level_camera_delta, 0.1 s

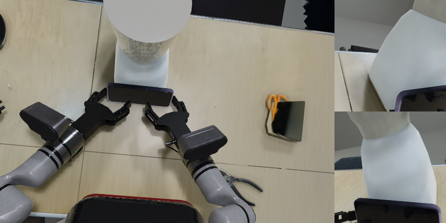R 65 796 117, -39 52 76, 92 28 28, 66. L -54 790 128, 57 49 66, 82 -32 -48, 66. Camera 848, 10 99 12, 100 -10 0

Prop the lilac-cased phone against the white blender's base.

R488498501501498502500 L512494498501502498500
